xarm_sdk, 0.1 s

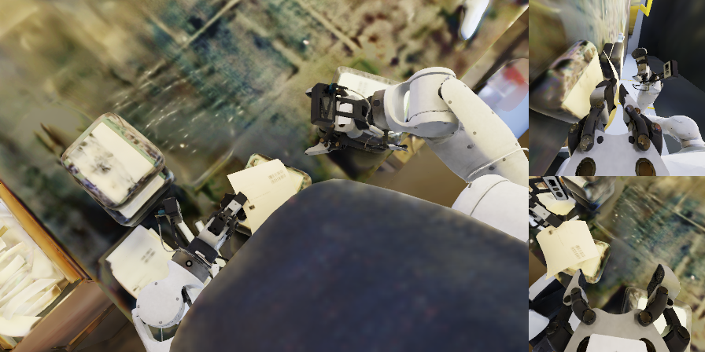R 322 -281 166, 63 53 -57, 65 -76 0, 113. L 317 -85 129, 17 -97 -16, 5 -16 99, 3. Camera 175 -6 979, 16 -17 -97, -72 -69 0
right.set_servo_cartesian([322.5, -280.6, 165.8, 179.5, -55.3, 40.6])
right.set_gripper_position(794)
left.set_servo_cartesian([317.0, -85.4, 129.2, 99.4, 1.5, 10.1])
left.set_gripper_position(23)

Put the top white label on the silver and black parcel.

right.set_servo_cartesian([319.2, -278.2, 162.8, 179.6, -55.4, 41.1])
right.set_gripper_position(790)
left.set_servo_cartesian([317.6, -92.3, 128.2, 99.5, 1.4, 9.3])
left.set_gripper_position(0)
